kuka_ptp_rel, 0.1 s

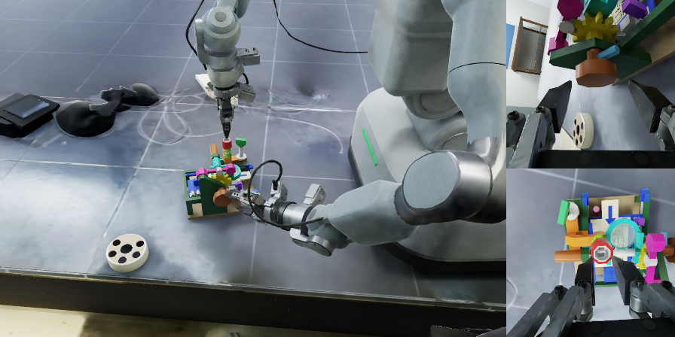R joints 22 67 -87 89 -22 25 -57, 428 -53 215, 1 0 -100, -17 99 0, 21. L joints 45 -42 53 -78 25 -2 -35, 408 115 114, 73 -60 -32, -45 -6 -89, 59. Camera 368 863 873, -1 -76 -65, -100 2 0

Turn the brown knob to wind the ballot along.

R: GRIP(20.1)
L: GRIP(59.2)
